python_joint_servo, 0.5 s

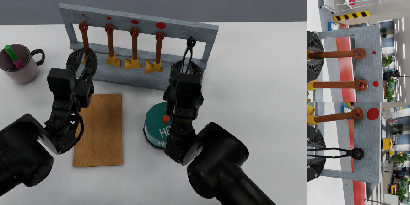R joints -18 -20 43 -98 -38 14 -54, 588 -116 125, 94 -15 -31, -16 -99 0, 18. L joints -38 39 -70 -84 55 -13 36, 631 151 117, 97 -12 -20, -13 -99 -1, 13. Camera 147 2 865, 41 -4 -91, -2 -100 3
right.servo_j([-0.322, -0.351, 0.743, -1.705, -0.666, 0.246, -0.944])
right.gripper.move(0.018)
left.servo_j([-0.658, 0.680, -1.227, -1.465, 0.953, -0.230, 0.633])
left.gripper.move(0.013)

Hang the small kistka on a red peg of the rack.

right.servo_j([-0.346, -0.340, 0.739, -1.663, -0.671, 0.240, -0.922])
right.gripper.move(0.000)
left.servo_j([-0.669, 0.666, -1.223, -1.440, 0.958, -0.228, 0.619])
left.gripper.move(0.000)
